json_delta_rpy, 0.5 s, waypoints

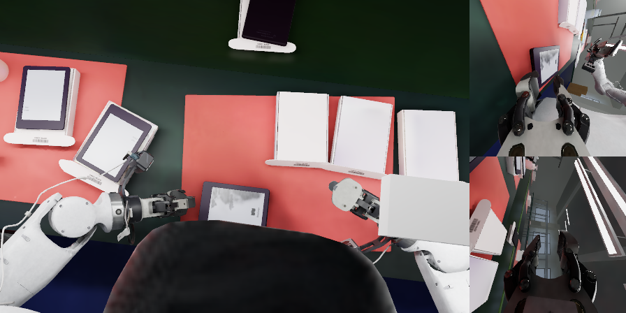R 294 -185 194, 36 93 11, -29 0 96, 34. L 239 114 67, 26 -84 -48, 1 -49 87, 27. Camera 184 0 1004, 18 2 -98, 12 -99 0

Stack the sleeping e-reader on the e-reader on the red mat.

{"right": {"position": {"x": 0.0, "y": 0.0, "z": -0.1}, "rotation": {"roll": -0.1, "pitch": 0.1, "yaw": 0.1}, "grip": 0.29}, "left": {"position": {"x": -0.6, "y": 2.6, "z": 6.4}, "rotation": {"roll": 0.4, "pitch": -0.1, "yaw": -0.4}}}
